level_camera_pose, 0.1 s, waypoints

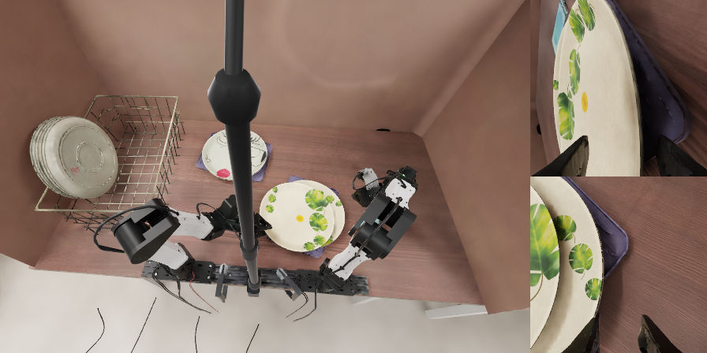R 378 852 467, -30 85 44, 91 12 39, 21. L 26 897 342, 84 53 4, -51 82 -26, 43. Camera 964, 2 84 54, 100 -2 0
R595713367470585544591512539021 L506724335584553504449582474043

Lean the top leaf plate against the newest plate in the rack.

R595713367471585544591511539020 L513728338583555508449581471042
